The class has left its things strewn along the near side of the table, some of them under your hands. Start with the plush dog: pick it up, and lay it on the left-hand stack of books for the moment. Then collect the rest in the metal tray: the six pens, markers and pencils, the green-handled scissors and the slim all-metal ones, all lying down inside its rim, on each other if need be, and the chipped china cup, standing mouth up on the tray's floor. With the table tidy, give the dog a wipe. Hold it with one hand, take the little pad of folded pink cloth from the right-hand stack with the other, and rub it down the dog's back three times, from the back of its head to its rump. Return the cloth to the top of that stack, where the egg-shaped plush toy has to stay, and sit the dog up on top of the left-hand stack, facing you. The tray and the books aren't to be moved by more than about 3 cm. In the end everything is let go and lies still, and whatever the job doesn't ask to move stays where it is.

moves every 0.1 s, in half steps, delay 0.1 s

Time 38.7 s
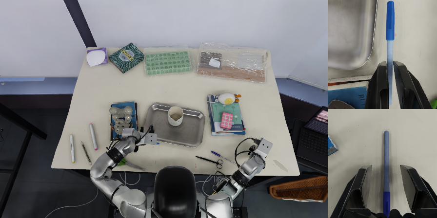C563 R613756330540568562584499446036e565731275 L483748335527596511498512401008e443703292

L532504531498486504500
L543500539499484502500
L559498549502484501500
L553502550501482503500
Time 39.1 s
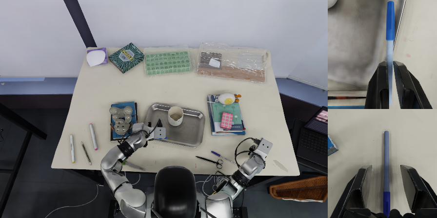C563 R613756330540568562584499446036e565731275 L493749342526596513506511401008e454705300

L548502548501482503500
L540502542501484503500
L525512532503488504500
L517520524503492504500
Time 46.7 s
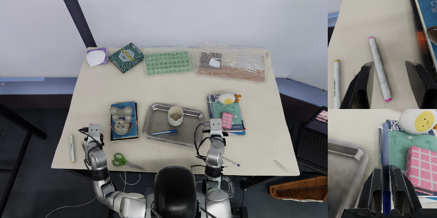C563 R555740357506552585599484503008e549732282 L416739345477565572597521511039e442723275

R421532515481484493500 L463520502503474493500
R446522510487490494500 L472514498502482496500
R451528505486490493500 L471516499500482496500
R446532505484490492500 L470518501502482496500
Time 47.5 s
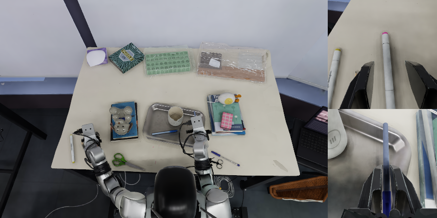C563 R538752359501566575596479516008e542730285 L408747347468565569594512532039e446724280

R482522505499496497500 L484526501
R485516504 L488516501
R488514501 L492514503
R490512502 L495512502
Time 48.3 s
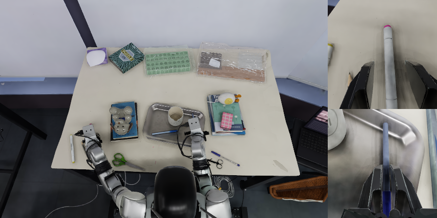C563 R537758359502566575596477517008e541731284 L407753348468565569594511533039e448725281

R491504500 L496504500
R491500500
R491500500 L496498498
R491500500 L497498496
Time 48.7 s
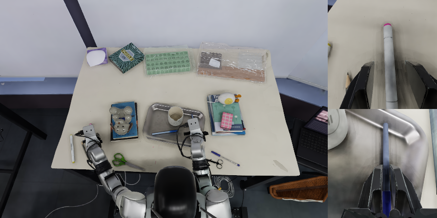C563 R537758359502566575596477518008e541731283 L407754348468565569594511533039e448725281

R493500501 L496498498
R493500501 L496498498
R491500500 L495498496
R491498500 L495498496
R491498500 L495498497
R494498499 L495498497
R494500499 L495498496
R493498501 L495496497
R494498499 L495496497
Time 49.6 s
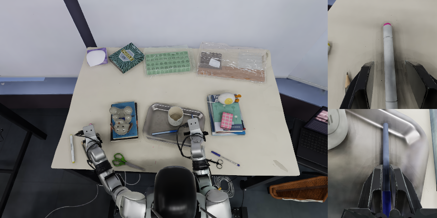C563 R537758359502566575596477518008e541731283 L407754348468565569594511533039e448725281

R492500498 L495498497
R491498500 L495498497
R493498501500498500527 L495508497498498504495
R494498499500498500527 L495520497498496504495
R494474499513496502516 L495522497500498504492
R492450498524492505500 L495520497500500504492
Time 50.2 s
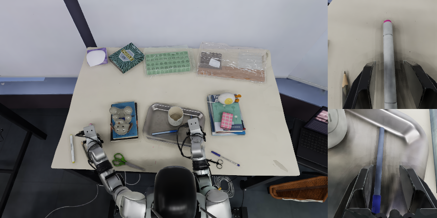C563 R537758359502566575596477517034e543732282 L407757348467566568593511535032e449725281

R503436488526482506500 L495508497500500504492
R514432480520472505500 L495504496498500504492
R525456468502466501500 L496504494496502503492
R526478459486462502500 L496504494496502503492
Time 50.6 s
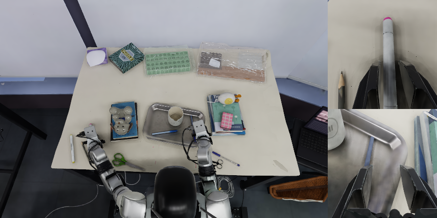C563 R544748354490559580592475530035e553732279 L406758348466565568593511535019e449726281

R531496455475464501500 L497502496498502504492
R537500451473464500500 L496502494498500504492
R538504449470466501500 L496502494498500504494
R541504449472466502500 L498502495496502503495
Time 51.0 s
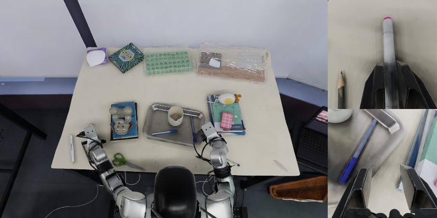C563 R552749345476572565582479553035e569727277 L406758348466564568593512536014e449726281

R541502451475468501500 L498472495497502501495
R544502455475470501500 L500442496499502502506
R533498469483480503500 L499438497
R531498468486482502500 L520438505507510503500
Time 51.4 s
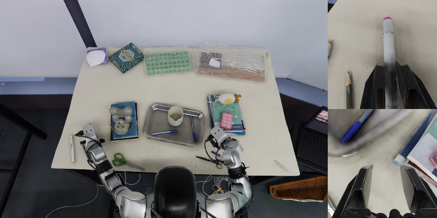C563 R559750337468581548572488569035e579721275 L406750348466564568593512535014e448725281

R535498464484480501500 L536438509512516503500
R541496466485480499500 L543436512515520505500
R543492461487480500500 L551440514516522503500
R546490451487478500500 L559442515519524502500
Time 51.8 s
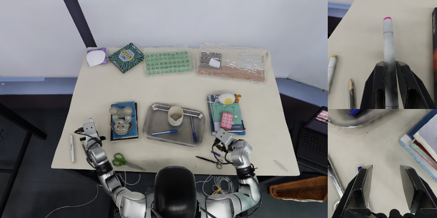C563 R565750330464586536563494578035e584716272 L412740350471558576595510529014e448725280

R544486455489480499500 L557450515519524502500
R539482457493482501500 L560454514519524502500
R537480451497484501500 L562452515519526502500
R536480453500486500500e525456454 L562454515518524504500
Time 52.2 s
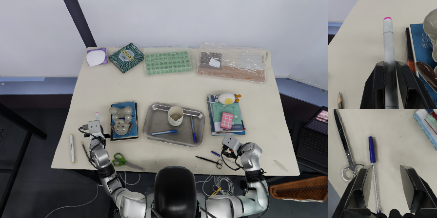C563 R573750317462590521551501586035e588710265 L424730353483546587599507515014e449727279

R526492470503488499500e518464467 L566460514515524505500
R511508487505492503500 L574468516513526504500
R506524492505496504500 L581466517513528504500
R509516495 L556478512509520504500
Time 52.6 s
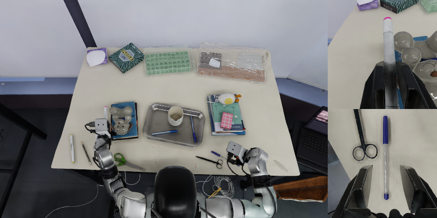C563 R575752313460590518545502589035e590707261 L434724356493538592600508504014e451728279

R510512503 L559488511506518505500
R508516506e502496501 L572494513504518506500
R508522506e502498501 L588492516505522509500
R506512505 L560496509503516508500
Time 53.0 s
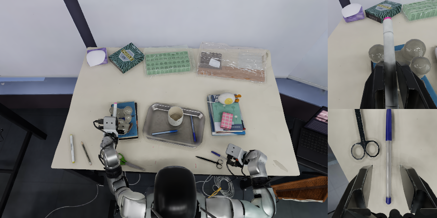C563 R575756312460590518545502590035e590708260 L446721359502534594599510494014e453729281

R505502507 L560508509497514507500
R505494507 L567516513495514506500
R505492507 L584522514494518508500
R507492508 L558518508494514508500
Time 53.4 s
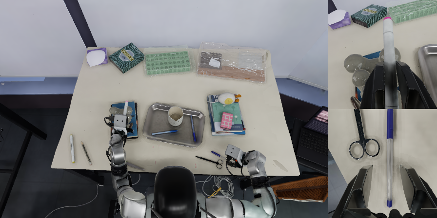C563 R575757312460590518545502590035e590708260 L459723361510536593598513485014e457729284

R507492508 L556524509490514506500
R507492508 L562534510485516504500
R507494508 L573544513481520502500
R505494507 L552534507488514503500
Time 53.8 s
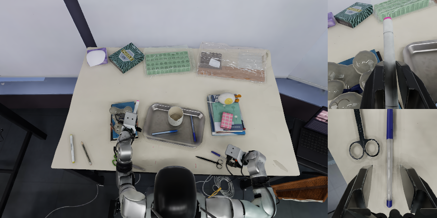C563 R575757312460590518545502590035e590708260 L470727364518542589596512475014e460728287

R505492507 L548542506484516501500
R507492508 L556548509479520497500
R507492508 L557548510479522497500
R505492507 L561554507476522495500
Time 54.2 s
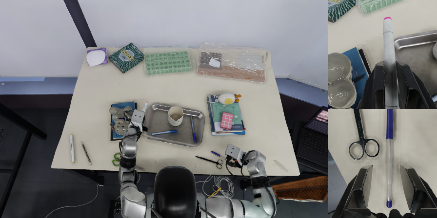C563 R575757313460590518545502590035e590708261 L476733366525550583594509467014e462727290

R506492505e504490500 L565560507472524493500
R506492505e504488500 L551548505478520494500
R506494505 L547552505478520494500
R505494507 L547550505479520492500
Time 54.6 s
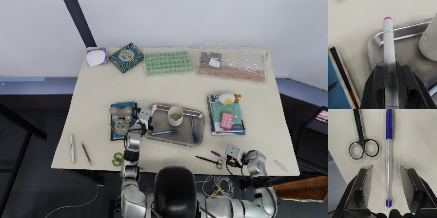C563 R574757312459590518545502589035e590707261 L485741368535560572590501456014e464724293

R508492506 L540540504483516494500
R510492507 L528540498488510497500
R510492507 L521538499493508497500
R510492507 L518534500495508497500
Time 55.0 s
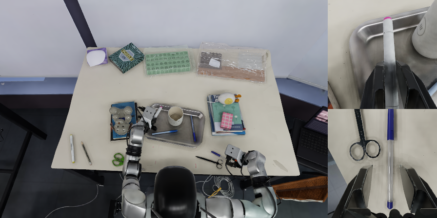C563 R574757312459589518544502590035e590707261 L489749369541565564587494451014e466722296

R510492507 L515530501496506498500
R510492507 L513518500499506497500
R510492507 L510514498
R510492507 L507514499
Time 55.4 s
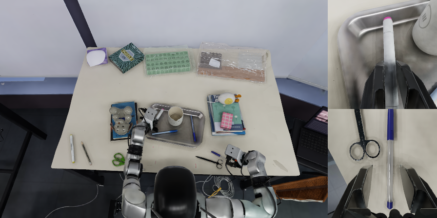C563 R575757313459589519545502589035e590707261 L491753369543566562586492450014e467723296

R508492506 L507516499
R505494504 L506520496
R505496503 L504520497
R505496503 L505514498
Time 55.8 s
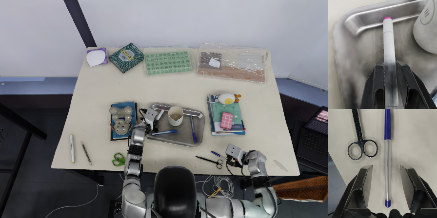C563 R575757313459589519545501589035e590707261 L491756369543565562586491449014e467723296

R505496503 L505506498
R504496502 L505502498
R504496502 L505502498
L505502498
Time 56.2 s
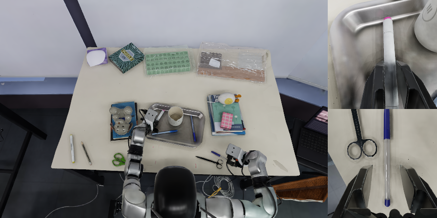C563 R575757313460589520546501589035e590707261 L491756369543565562586491449014e467723296

L505500498
L505500498
L505500498
L505500498
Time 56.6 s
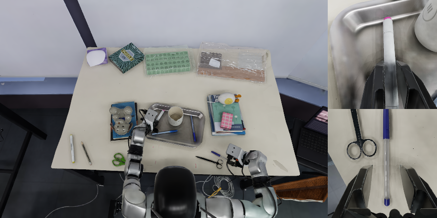C563 R575756313460589520546501589035e590707260 L491756369543565562586491449014e467723296

L505500498
L505500498
L504500497
hold
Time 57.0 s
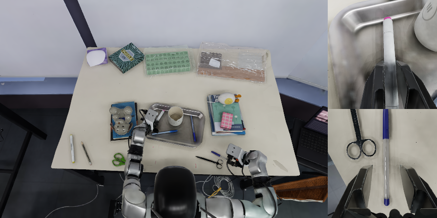C563 R575756313460589520546501589035e590707260 L491757369543566562585492449014e467723295

hold
hold
hold
R499512502500500500495 L500500500500500500519
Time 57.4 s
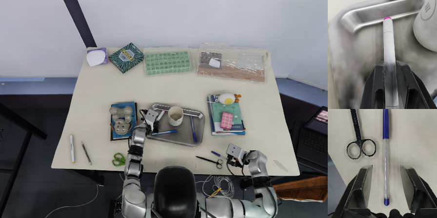C563 R576756313460589520546501589035e590707261 L492756369544565562585492448014e467723295

R499526502500498500495 L500498500500500500519
R499528502501498498492 L495470496501500498511
R502524501499498497492 L493440492503498499500
R502516501499500497492 L494436490
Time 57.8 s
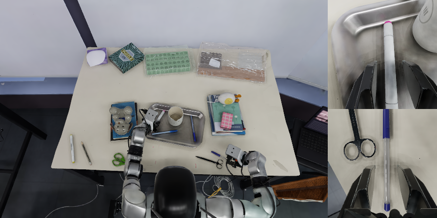C563 R575759313459589520546501589025e590708261 L491752369543565563585493449032e466724294

R500512500501500498492 L480442477512494490500
R500508500501498498492 L465444467521490484500
R500506500501498498492 L467448471522490482500
R500504500500498500493 L464444474527490482500
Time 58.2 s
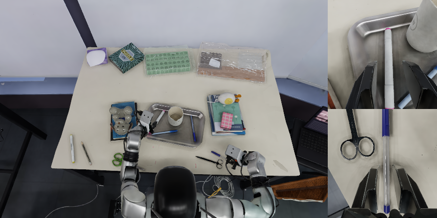C563 R575761314459589520546501589013e590709261 L487743363545556570587491451032e462728289

R498504499500500500495 L454450467529488481500
R498504499500500500495 L460458472525488485500
R498504499500500500495 L456456476523486489500
R498504499498500499495 L445462471519482489500
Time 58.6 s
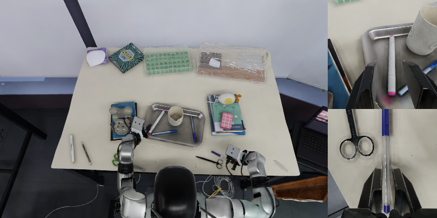C563 R576761314459589521546500589008e590709261 L479737358544542580589490456032e459733280

R498504499498500499495 L433468463519480489500
R498504499498498499506 L431470464514478494500
R496504498 L425476466510476498500
R498504499 L424484465507474499500
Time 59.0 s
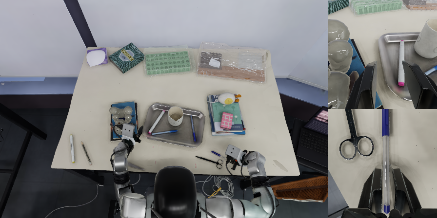C563 R576761314460589520546501589008e590709261 L467732351534533588594490467032e458735272

L443494475503482499500
R497482501 L442498476499482502500
R495458502 L433504472496478503500
R491440505 L419508465494472504500
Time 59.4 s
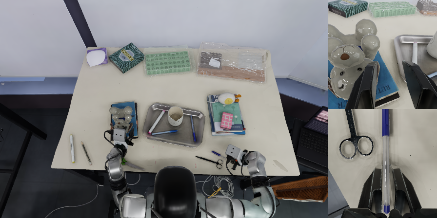C563 R576756314461590520546500589008e590707261 L455730346521532592598491481032e456736268

R490458502 L441506476495480502500
R469472514 L441508476493480501500
R447478527501496503500 L433516469490476502500
R432478534 L420518463490472502500
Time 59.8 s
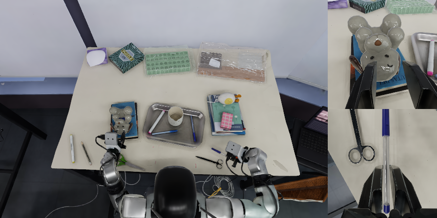C563 R570750318460589521544499590008e590705265 L444731342509535593599492494032e455736265

R430494530497494501500 L420520463489470504500
R428502529496494500500 L419522465488470503500
R429506532496494498500 L420526463486470502500
R455508520495498496500 L439522470488478501500
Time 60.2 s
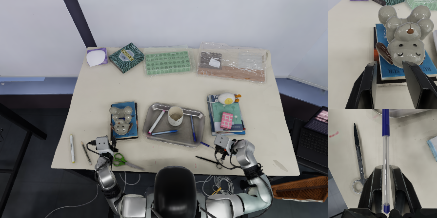C563 R558748324457588519541500591008e588707273 L434733338496538592599493508032e454735263

R455510520495498496500 L441524471488478501500
R447506527498496495500 L435526469487474500500
R431502537500494496500 L424530463485470499500
R459506525 L443524470487478500500
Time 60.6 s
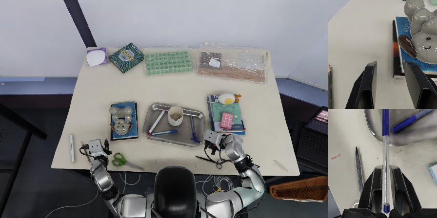C563 R547748328457589517538501592008e583709282 L424736334484543589598493521032e453735262

R458506526500498496500 L443524470487478500500
R448502535502496496500 L439528466487476500500
R431498542501494498500 L428530461484472501500
R460502527 L448522470488480501500
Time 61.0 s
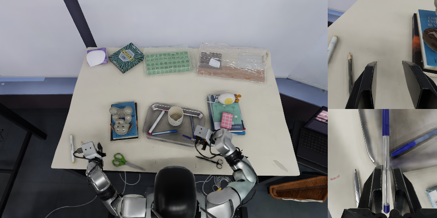C563 R536748334456589515536502593008e576710290 L414740329472549583594495535032e452734262

R460504527 L446522469488480501500
R450502534503496495500 L442526469488478501500
R442500536504494495500 L440526468488476501500
R464514529503496495500 L451532476490482502500
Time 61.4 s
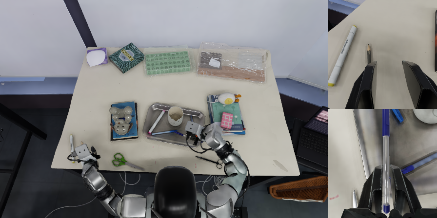C563 R529748338456589514534503594008e570710295 L406743326465553577590496544032e451734262

R474520521504498495500 L463536484492488503500
R478520518504498495500 L470534488493490501500
R479514516506496496500 L476532490493492501500
R484508514504496495500 L484524492495496502500
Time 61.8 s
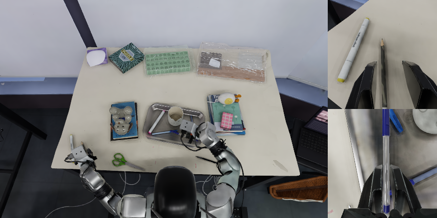C563 R525753340457589513535503594008e565711298 L401748325460555574587497549032e451734263

R489506513506496496500 L488522492
R493508510505496498500 L492520494
R492510507505496498500 L490524493
R493512505505496498500 L490524493
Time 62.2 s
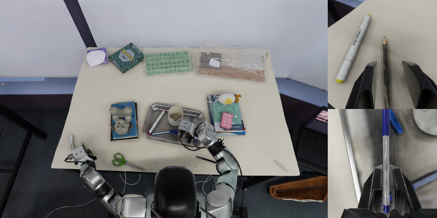C563 R525755341457589513535503594008e564712298 L401751326460554574587497549032e451734263

R493510505505496498500 L492524494
R493506505505496498500 L495518493
R490500506505496498500 L495510493
R490496506504496497500 L493506492
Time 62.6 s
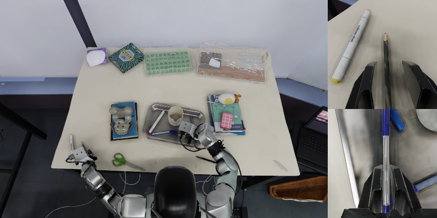C563 R525757341457589513535503594008e564713297 L401753326460555574587497549032e452734263

R493494505504496497500 L494506490
R493494505504496497500 L494504490
R490494506505496498500 L494504490
R490494506505496498500 L494504490
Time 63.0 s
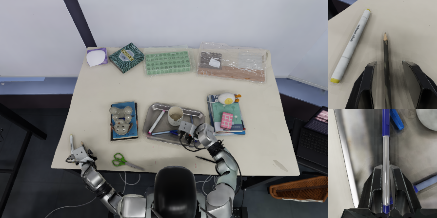C563 R525757341457589513535503594008e563713297 L401753326460555573587497549032e452734263

R490492506505496498500 L494504490
R491492505505494498500 L494504490
R491492505505494498500 L494504490
R491494505505496498500 L495502493
R491494505505496498500 L495500496
R491494505504496497500
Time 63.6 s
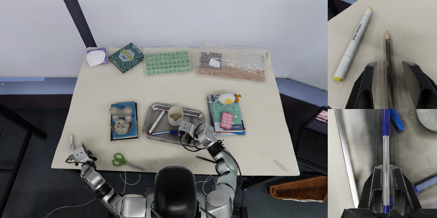C563 R525757341457589513535503594008e563713297 L400753325459555573587499550032e452734262

R493494505504496497500
R493494505504496497500
R492492507505496498500
R492492507505496498500
R490492506505496498500
R490492506505496498500
R490492506505496498500
R490492506505496498527 L501514503500500500495
